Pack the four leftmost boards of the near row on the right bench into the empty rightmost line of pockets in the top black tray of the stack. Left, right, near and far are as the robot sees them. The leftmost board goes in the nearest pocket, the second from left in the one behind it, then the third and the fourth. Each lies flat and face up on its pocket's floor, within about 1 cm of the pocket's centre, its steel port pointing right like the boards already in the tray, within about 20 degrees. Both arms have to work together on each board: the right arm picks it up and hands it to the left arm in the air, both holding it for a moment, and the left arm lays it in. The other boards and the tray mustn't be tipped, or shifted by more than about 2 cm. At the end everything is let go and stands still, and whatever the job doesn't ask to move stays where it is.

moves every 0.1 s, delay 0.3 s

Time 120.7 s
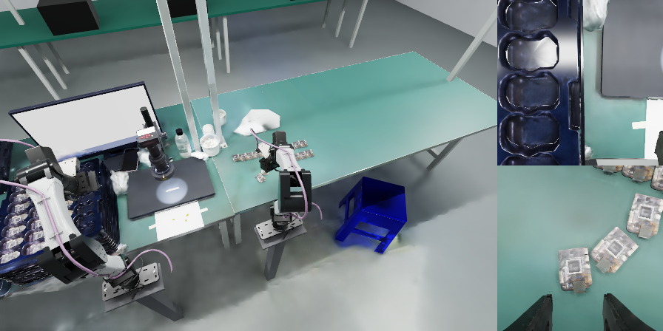C551 R521728431469586540581501559029 L356682369485590542593499537090

R495511506506494503500
R495509505505495503500
R495508503504496503500
R496511501502497503500
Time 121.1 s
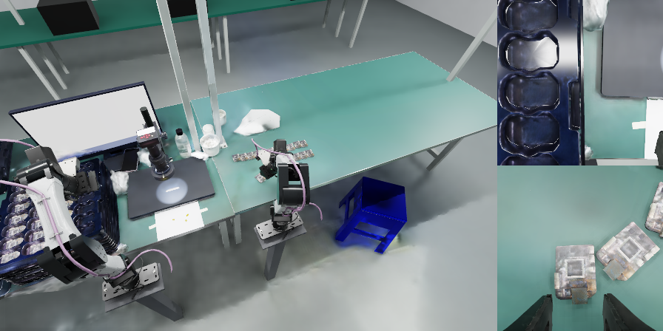C551 R521739432465585540576501565029 L356682369485590542593499537090

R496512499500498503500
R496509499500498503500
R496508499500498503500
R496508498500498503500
